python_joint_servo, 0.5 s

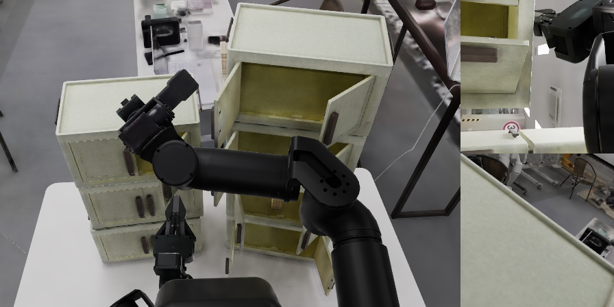R joints -105 0 90 -82 -156 -39 -58, 595 184 572, 81 32 -50, -21 -62 -75, 0. L joints -1 27 -41 -137 5 14 49, 423 83 458, 95 0 31, 0 -100 0, 0. Camera -121 -9 1188, 69 -2 -72, -1 -100 2
right.servo_j([-1.832, -0.004, 1.578, -1.434, -2.728, -0.681, -1.005])
right.gripper.move(0.000)
left.servo_j([-0.020, 0.478, -0.715, -2.396, 0.084, 0.238, 0.854])
left.gripper.move(0.000)

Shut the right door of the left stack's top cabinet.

right.servo_j([-1.828, -0.004, 1.583, -1.433, -2.737, -0.669, -1.015])
left.servo_j([-0.102, 0.503, -0.553, -2.254, 0.245, 0.161, 0.734])
